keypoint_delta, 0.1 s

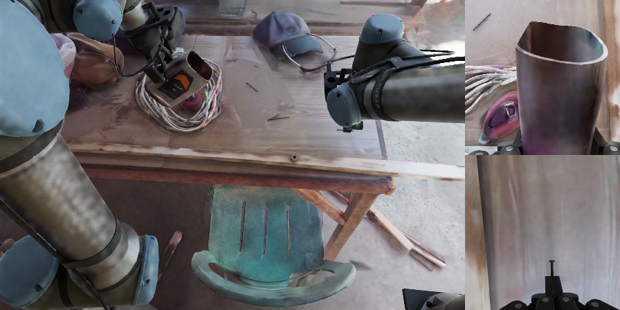R 276 717 567, -1 100 0, 12 0 99, 2. L -195 590 658, 28 96 -3, -10 0 -100, 57. Camera 764, -5 82 56, 100 6 0

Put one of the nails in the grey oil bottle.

R449455514479498507478498498 L500500500504500541496500459
